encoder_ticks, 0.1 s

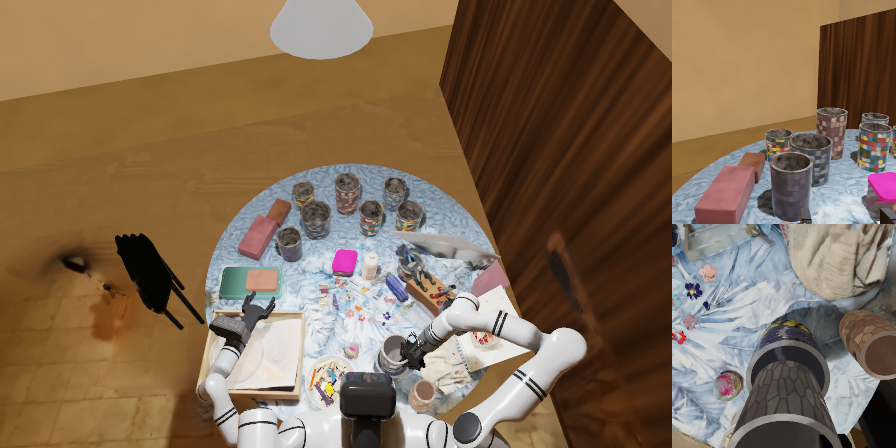R joints 64 45 -137 -111 -58 -67 292, 223 -128 248, -13 32 -94, -85 -52 -6, 8. L joints 10 -122 55 105 104 62 -120, 423 317 235, 92 -27 -28, -28 -96 1, 62. Camera -96 50 1432, 56 2 -83, 2 -100 -1
2778,2557,488,791,1390,1282,5368,8,2162,658,2675,3245,3235,2752,685,62

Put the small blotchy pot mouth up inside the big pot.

2762,2594,458,798,1347,1310,5365,0,2162,658,2675,3245,3235,2752,685,62
